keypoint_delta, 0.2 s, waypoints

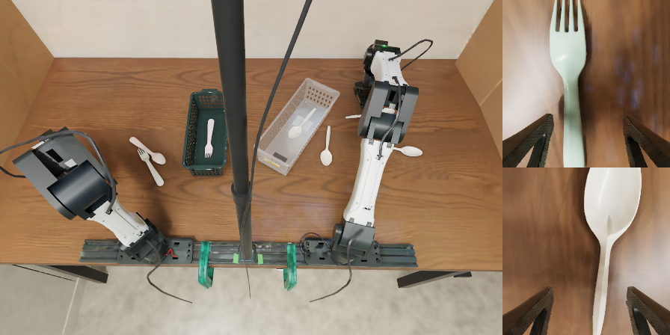R 386 809 668, 17 98 6, 14 4 -99, 60. L -478 814 372, -18 98 7, 27 -2 96, 59. Camera 838, -1 88 48, 100 1 0

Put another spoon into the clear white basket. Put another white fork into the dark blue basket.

R504528497498506490498497481 L498509497505504495504500486
